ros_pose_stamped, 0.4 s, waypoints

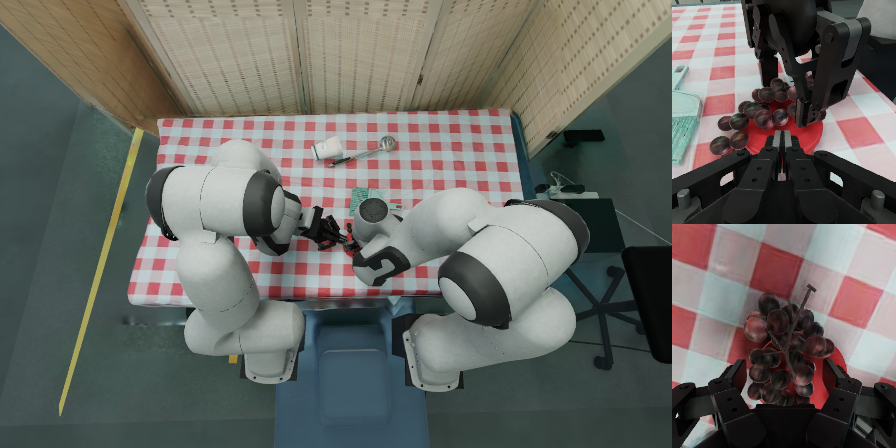R 282 -27 33, 0 0 -100, -35 94 0, 69. L 299 43 33, -16 -84 -52, -98 19 0, 1. Camera -13 50 1110, 32 1 -95, 4 -100 0
right_pose: {position: {x: 0.2821, y: -0.0270, z: 0.0329}, orientation: {x: -0.178, y: 0.984, z: 0.000, w: 0.001}}
right_gripper: {position: 0.0687}
left_pose: {position: {x: 0.2987, y: 0.0427, z: 0.0327}, orientation: {x: 0.554, y: -0.674, z: 0.312, w: 0.377}}
left_gripper: {position: 0.0012}

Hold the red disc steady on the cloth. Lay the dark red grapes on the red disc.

right_pose: {position: {x: 0.2880, y: -0.0272, z: 0.0773}, orientation: {x: -0.182, y: 0.983, z: 0.004, w: 0.000}}
right_gripper: {position: 0.0688}
left_pose: {position: {x: 0.3004, y: 0.0446, z: 0.0288}, orientation: {x: 0.554, y: -0.676, z: 0.310, w: 0.374}}
left_gripper: {position: 0.0001}
